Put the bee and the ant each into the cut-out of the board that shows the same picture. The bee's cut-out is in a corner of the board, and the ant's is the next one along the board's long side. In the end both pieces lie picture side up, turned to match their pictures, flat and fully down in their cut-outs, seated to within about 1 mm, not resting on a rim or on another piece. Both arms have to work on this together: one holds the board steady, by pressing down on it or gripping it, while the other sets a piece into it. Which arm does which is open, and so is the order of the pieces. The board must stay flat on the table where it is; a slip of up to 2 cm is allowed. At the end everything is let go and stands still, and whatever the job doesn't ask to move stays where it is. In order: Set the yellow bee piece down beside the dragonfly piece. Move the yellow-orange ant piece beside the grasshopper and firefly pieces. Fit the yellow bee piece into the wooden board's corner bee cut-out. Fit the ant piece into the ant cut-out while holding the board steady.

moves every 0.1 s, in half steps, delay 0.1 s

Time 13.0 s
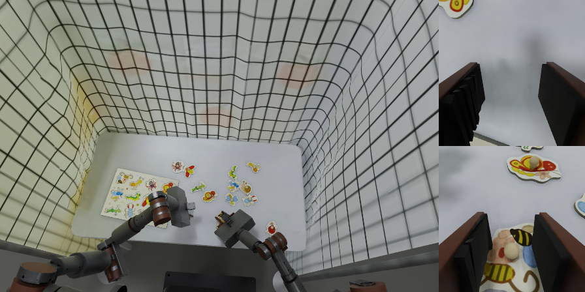C564 R501821326449564558575500566029e585801230 L469816328530595507522500402037e397793287

R540428511476548471506
R528426514477550475506
R528444511476546479505e399462580
R519462510483532486500e453478585
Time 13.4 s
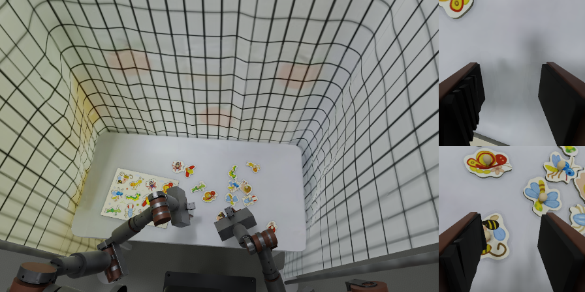C564 R510810327484582555592493538038e561795234 L469816328530595507522500402037e397793287

R511472514490518490500
R506488506496510496500
R499496501e506500514
Re509504514
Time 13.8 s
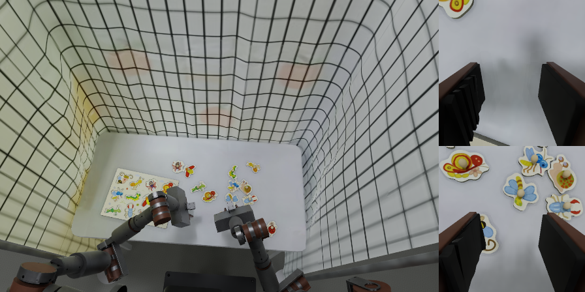C564 R513805328496586551596489526038e554791245 L469816328530595507522500402037e397793287

hold
hold
hold
R504500510500502500500e499498507
R517506531497514500500e495494520
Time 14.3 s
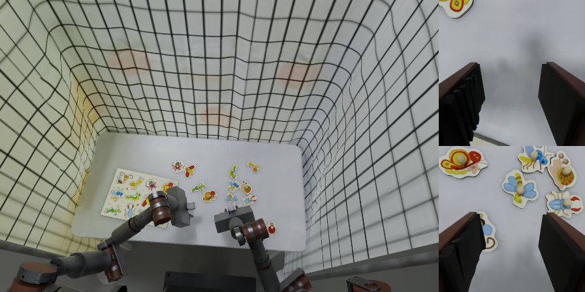C564 R513806329496586551596489526038e555792247 L469816328530595507522500402037e397793287

R535512559497528500500e491488535
R552514584499538501500e488484547
R563518598499546501500e487478557
R573520605499552501500e482470567
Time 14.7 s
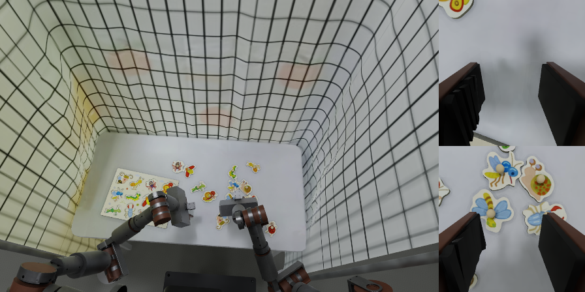C564 R522809343508587549599490503038e553789255 L469816328530595507522500402037e397793287

R578518607499556504500e483464572
R575518601499556504500e481456577
R569516592499554504500e480450578
R556514583499552507500e481444577
